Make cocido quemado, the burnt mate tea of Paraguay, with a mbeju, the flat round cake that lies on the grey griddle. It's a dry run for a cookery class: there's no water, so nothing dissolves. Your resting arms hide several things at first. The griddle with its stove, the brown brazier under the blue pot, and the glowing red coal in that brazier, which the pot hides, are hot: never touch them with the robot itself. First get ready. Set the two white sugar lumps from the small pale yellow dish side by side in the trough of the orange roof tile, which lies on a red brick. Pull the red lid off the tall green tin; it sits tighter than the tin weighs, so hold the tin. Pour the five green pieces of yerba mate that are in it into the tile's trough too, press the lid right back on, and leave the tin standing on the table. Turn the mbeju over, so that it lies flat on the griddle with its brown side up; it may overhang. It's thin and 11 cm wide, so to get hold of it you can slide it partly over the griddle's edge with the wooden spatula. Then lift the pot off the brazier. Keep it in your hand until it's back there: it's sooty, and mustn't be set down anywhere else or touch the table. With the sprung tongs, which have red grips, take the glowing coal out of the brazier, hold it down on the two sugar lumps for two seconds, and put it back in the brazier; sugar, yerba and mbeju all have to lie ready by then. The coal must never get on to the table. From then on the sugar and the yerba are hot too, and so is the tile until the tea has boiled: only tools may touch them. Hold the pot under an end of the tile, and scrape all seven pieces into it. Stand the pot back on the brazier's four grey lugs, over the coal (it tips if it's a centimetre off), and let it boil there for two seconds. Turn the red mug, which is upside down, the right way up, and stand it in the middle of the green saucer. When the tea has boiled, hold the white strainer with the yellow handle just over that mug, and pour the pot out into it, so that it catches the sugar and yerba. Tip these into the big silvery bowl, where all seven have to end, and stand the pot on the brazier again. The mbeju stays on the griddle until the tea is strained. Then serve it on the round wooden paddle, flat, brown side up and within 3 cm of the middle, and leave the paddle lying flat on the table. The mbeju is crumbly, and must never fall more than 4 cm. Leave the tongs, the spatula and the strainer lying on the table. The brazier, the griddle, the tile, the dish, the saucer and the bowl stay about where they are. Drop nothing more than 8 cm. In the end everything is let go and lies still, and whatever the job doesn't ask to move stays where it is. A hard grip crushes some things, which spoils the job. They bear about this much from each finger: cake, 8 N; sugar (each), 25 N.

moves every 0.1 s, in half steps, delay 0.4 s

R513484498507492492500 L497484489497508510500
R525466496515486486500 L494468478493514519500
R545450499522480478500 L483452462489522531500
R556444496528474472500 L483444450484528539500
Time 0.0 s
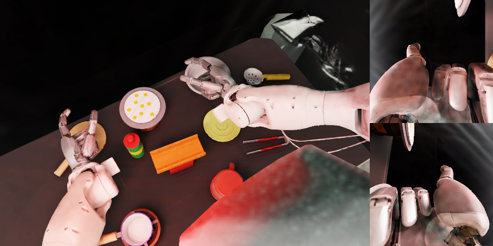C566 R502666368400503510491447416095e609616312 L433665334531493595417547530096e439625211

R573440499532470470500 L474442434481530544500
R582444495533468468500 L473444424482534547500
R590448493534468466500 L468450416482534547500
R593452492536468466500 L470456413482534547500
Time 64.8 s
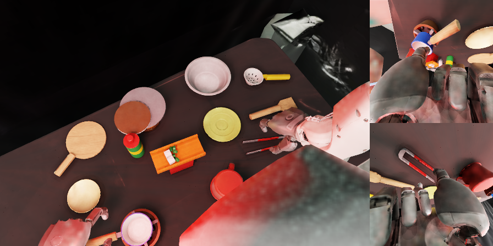C566 R569688323499600495519495402053e604563315 L454667256530595511474496596043e437585157

hold
hold
R502518501 L500514500
R503536499 L501526498
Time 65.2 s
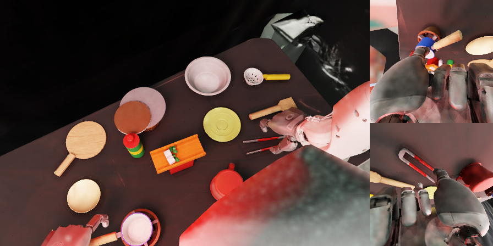C566 R569688323499600495519495402053e603563315 L454668254530595508473500596043e437583156

R502546497 L501536498
R501548498 L500542500
R501528498e474522508 L500538500
R501506498e479502504 L500530500
L500514500500498500460
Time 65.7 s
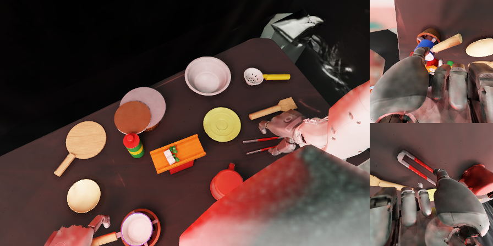C566 R569693323499600495519495402053e601567317 L454672253530595508474500596043e436585157

L502504501500498500460
L500500500500500500483
L500500500497500501487
L500500500497500501487
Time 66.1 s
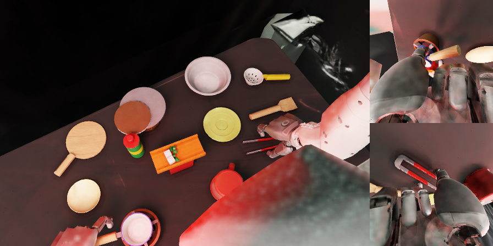C566 R569698323499600495519495402053e598572318 L454679253530595508473500596030e435588159

L500502500500500500487
hold
hold
hold
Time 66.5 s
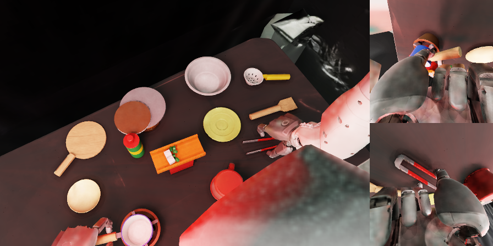C566 R569698323499600495519495402053e597572318 L454679253530595508473501596016e435589159

hold
hold
hold
hold
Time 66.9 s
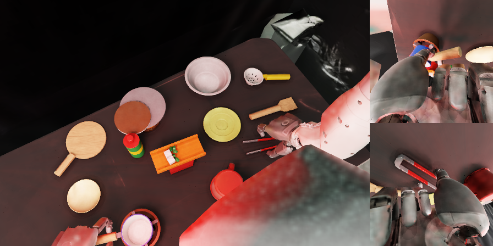C566 R569698323499600495519495402053e597572318 L454679253530595508473500596016e435589159

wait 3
R500502500
R500504500
R500506500
R500506500
R500504500
R500504500
R500504500e486502501
R500504500e485500503
R500504500
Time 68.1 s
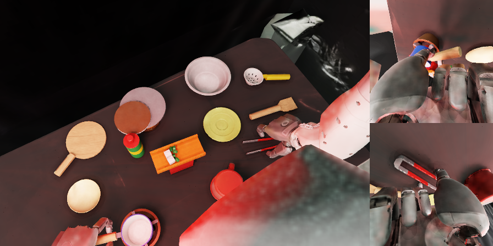C566 R569699323499600495519495402053e597573318 L454679253530595508473501596016e435589159

R500504500
R500500500
hold
R500498500
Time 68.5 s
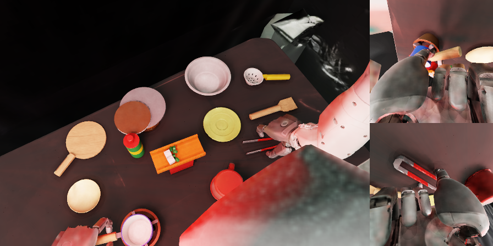C566 R569699323499600495519495402053e595573319 L454679253530595508473501596016e435589159

hold
hold
hold
hold
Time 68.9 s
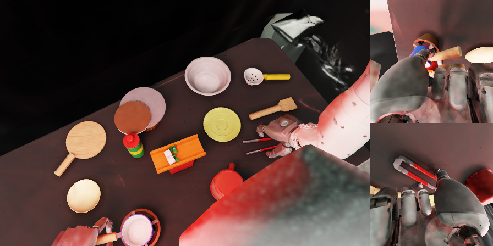C566 R569699323499600495519495402053e595573319 L454679253530595508473501596016e435589159

R501498498 L498478499
R501496498 L498458499500498500490
R500496500500500500473 L479456499500478500490
R500498500500500500473 L462460498500462500490
R500500500500500500489 L429470509502456501490
L405478523502456501490
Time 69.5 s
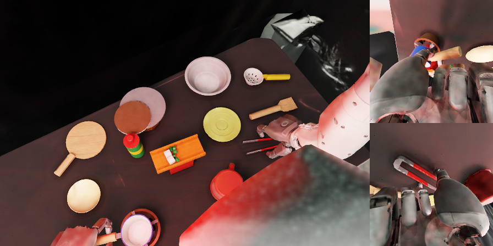C566 R569699323499600495519495402053e595573319 L454676253530595507473501596016e436587158

L399492538502470501490
L399506545500482500490
L412520550500492500490
L426528551
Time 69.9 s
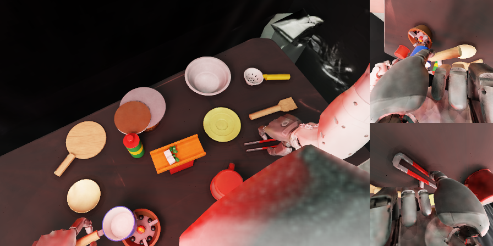C566 R569699323499600495519495402026e595572319 L443669254527595515448501585016e438582155

Re488498500 L447528543503504499490
Re486498501 L462526533501506498490
L483514518
L498502508
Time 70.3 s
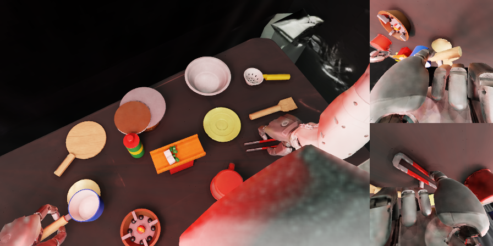C566 R569699323499600495519495402026e595572319 L423672263524595518438501579016e434589161

hold
hold
hold
hold
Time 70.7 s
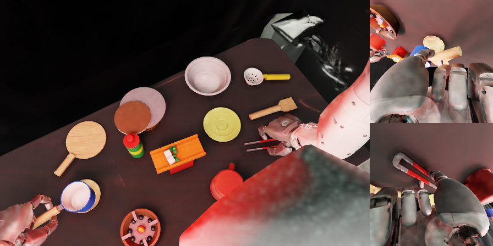C566 R569699323499600495519495402026e594572319 L416676268525595517440501580016e432596167

hold
hold
R500474500
R500450500
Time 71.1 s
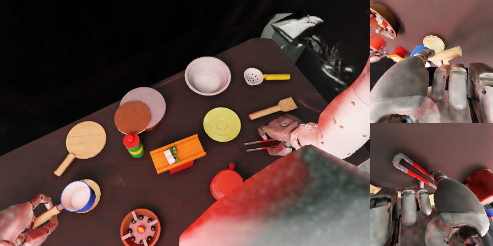C566 R569699323499600495519495402026e594571318 L416676269525595517440501580015e432596167

R485446498491514507500
R472452493483526513500
R459458487475536518500
R452464483472544520500e547484484
R448466481469546521500e535490488
R448466478469542521500
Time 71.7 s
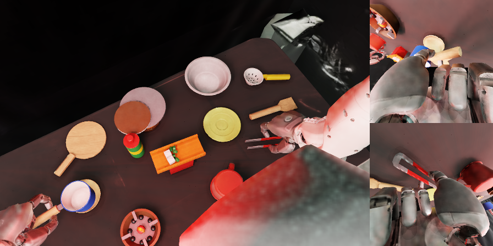C566 R568690322496599490512491401026e599564316 L416676269525595517440501580015e432596167

R441466474464540521500
R437468472461540519500e524506495
R437468470459538518500e507504500
R433468468459536518500
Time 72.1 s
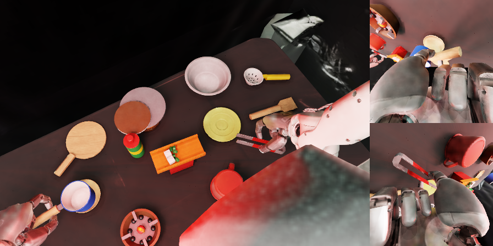C566 R558682318476593473484469406026e609561313 L416676269525595517440501580015e432596167

R431468464458534517500
R428470460454532515500e489516510
R425472458452532514500e475514515
R421472456452530514500
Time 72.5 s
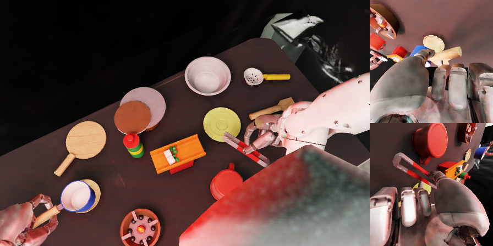C566 R544675312453578458465440428026e615563311 L416676269525595517440501580015e432596167

R420474451450528510500
R418476450448526509500
R416478446448524506500e446524521
R415480443447522504500e438524519
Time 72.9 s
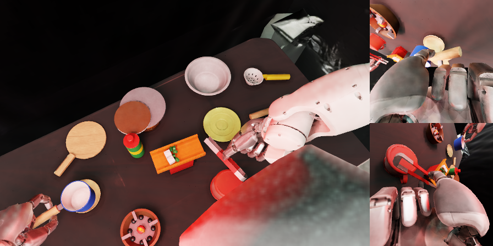C566 R528669303434555449459417463026e614568314 L416676269525595517440501580015e432596167

R413482442448520502500
R414484440445520498500
R417488440445520491500
R420490439447520487500
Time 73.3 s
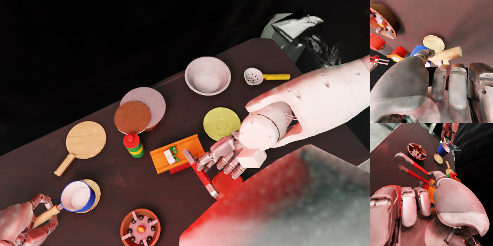C566 R510663293421530447461408506026e606575317 L416676269525595517440501580015e432596167

R424494439449520484500
R427496438448518481500
R432500442451518476500
R440502444453520473500
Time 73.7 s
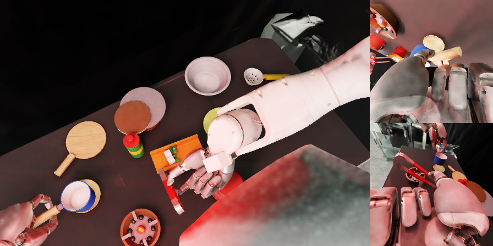C566 R492660281413513453462421548026e593584320 L416676269525595517440501580015e432596167

R449506449457520467500
R454510452460520462500
R461512456464520463500
R470514461468518463500
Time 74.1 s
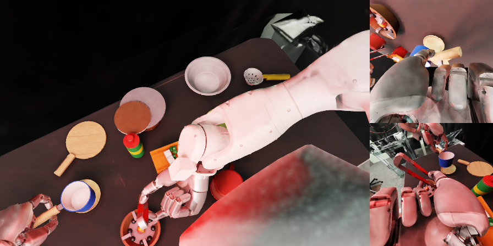C566 R477659269408511463462451578026e580594319 L416676269525595517440501580015e432596167

R482520475479512473509
R490524485489506484509
R497516494495502492505
R499504497
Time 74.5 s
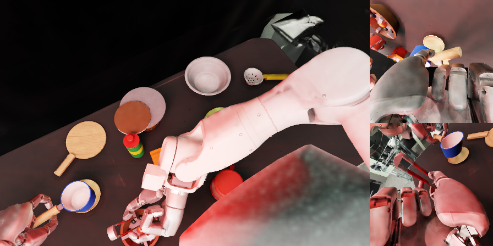C566 R468661259408528472467487594026e570601316 L416676269525595517440501580015e432596167

hold
hold
R501508498503500502500
R503516499504500505500
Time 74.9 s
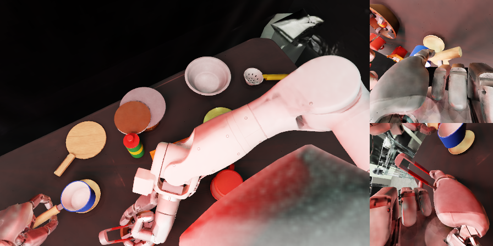C566 R466665257410535473470497595034e566603314 L416676269525595517440501580015e432596167

R504524500
R505528503
R503528502
R503528502
R504528500
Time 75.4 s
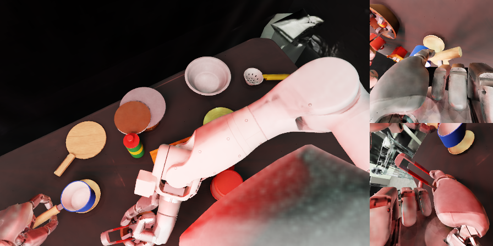C566 R466667256410534474470495595034e566604314 L416676269525595517440501580015e432596167

R504526500
R502514501
hold
R500500500500500500466
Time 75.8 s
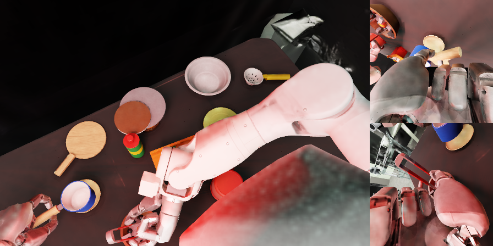C566 R467673257410534474470495595034e566607313 L416676269525595517440501580015e432596167

R500500500500500500466
R500500500500500500477
R500500500500500500477
R500500500500500500477
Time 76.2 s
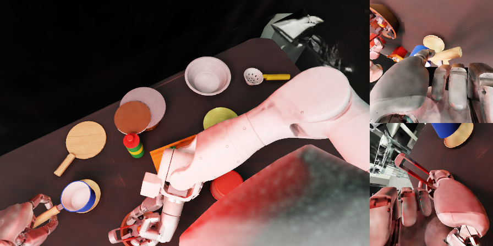C566 R468676257410534474470495595030e566609312 L416676269525595517440501580015e432596167

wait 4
R500478500
R500456500
R501448505
R504448509500502500490
R521452536501508503490
